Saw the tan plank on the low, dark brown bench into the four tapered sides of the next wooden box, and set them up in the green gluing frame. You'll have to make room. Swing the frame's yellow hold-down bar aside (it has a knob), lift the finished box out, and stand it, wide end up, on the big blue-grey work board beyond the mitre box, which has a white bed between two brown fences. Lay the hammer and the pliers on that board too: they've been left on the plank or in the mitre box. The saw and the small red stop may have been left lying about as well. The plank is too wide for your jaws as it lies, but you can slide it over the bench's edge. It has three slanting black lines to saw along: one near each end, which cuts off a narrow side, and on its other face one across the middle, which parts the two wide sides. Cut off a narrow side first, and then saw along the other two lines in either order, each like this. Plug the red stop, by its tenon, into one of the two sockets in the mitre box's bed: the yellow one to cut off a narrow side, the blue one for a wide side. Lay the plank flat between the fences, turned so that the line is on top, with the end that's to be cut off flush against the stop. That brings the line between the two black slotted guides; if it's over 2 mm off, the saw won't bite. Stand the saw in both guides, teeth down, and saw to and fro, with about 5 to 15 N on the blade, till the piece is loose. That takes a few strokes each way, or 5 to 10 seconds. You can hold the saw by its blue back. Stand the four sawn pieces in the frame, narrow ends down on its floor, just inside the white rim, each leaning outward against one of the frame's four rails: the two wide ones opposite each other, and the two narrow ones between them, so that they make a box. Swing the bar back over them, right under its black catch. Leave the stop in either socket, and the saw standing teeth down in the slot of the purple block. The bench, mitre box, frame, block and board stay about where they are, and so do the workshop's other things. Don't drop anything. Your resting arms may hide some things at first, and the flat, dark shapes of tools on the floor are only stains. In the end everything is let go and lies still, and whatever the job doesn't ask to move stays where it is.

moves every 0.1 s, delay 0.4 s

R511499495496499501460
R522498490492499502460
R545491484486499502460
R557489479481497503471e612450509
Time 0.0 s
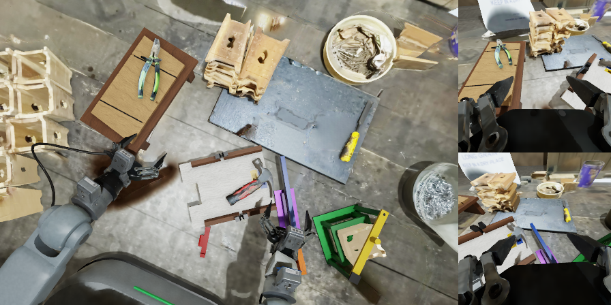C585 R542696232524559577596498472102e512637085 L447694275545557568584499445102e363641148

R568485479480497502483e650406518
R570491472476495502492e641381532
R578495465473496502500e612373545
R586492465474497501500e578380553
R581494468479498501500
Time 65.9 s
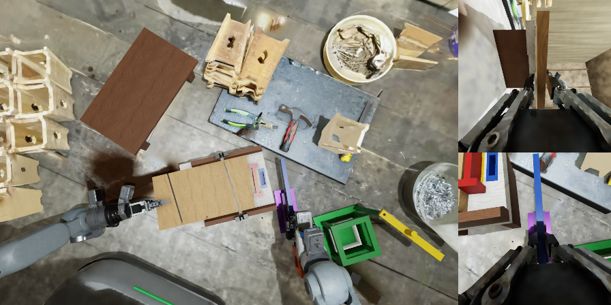C585 R551730221494590543599500515014e575603123 L454719232597497523497400500022e351639190

R461439511502495501490
R448454511502494501490
R441466512502493500490
R430478511501492501490
R427484512502492502490e497520535
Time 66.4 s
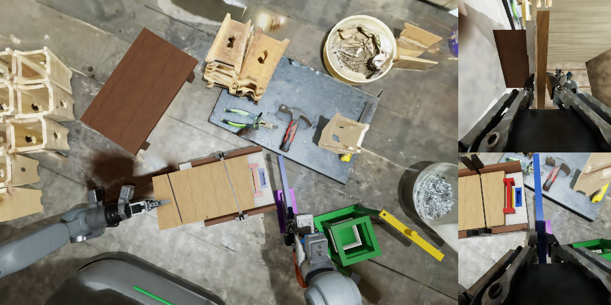C585 R543707223493590542599500517014e577594119 L454719232597497523497400500022e351639190

R442489510502493501490e498512535
R459492506501495500490
R482495504
R492497502
hold
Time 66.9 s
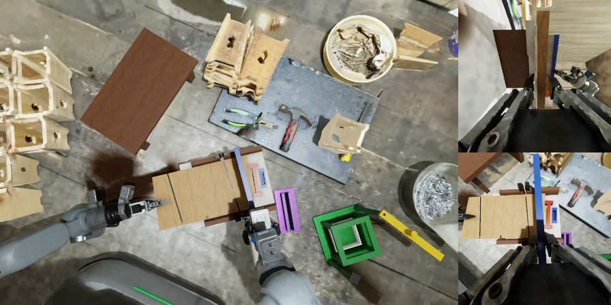C585 R513694228487590543596501527014e577599127 L454719232597497523497400500022e351639190

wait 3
R501511501
R501524502
R500529502
R499527501e500500518
R498516506e502494522
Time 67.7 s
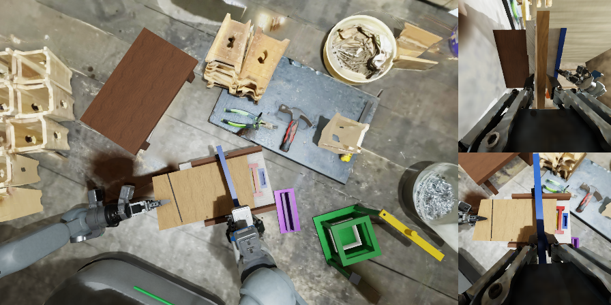C585 R506693230486589543595500530014e576602134 L454719232597497523497400500022e351639190

R499507509499499499490
R497501512
R497501511
R497501511e501492521
R497501512e502488524
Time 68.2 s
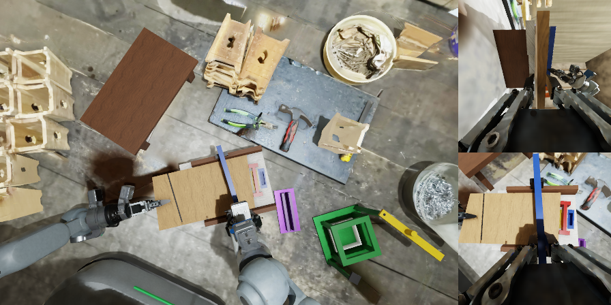C585 R505704231486589542595500530014e575603140 L454719232597497523497400500022e351639190

R498501512
R497501511
R498501510
R498502509e500490519
R501503501e503485514
